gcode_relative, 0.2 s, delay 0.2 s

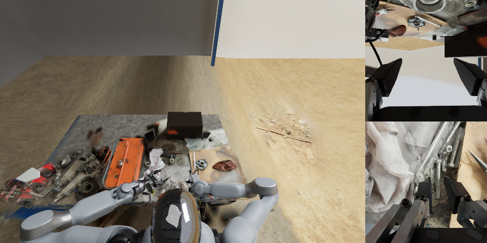R 404 -87 14, 36 12 -93, 32 -95 0, 21. L 415 113 220, 61 -66 -43, 74 68 0, 79. Camera -95 -19 1244, 71 1 -71, 1 -100 0

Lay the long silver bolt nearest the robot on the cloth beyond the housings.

T1 G91 G1 X-0.4 Y-0.2 Z0.2 A-0.2 B0.0 C0.0 S0.0
T2 G91 G1 X0.0 Y0.4 Z-0.5 A0.0 B0.0 C0.0 S78.8
